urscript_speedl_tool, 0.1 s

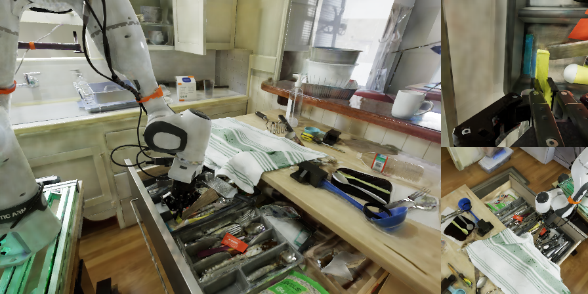R -122 524 531, -21 97 -12, 80 24 55, 11. Camera 417, 2 45 89, 100 -4 0

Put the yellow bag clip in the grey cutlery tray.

speedl(in_tool([0.000, -0.002, 0.004, 0.00, 0.00, 0.00]), a=5)
rq_move(255)
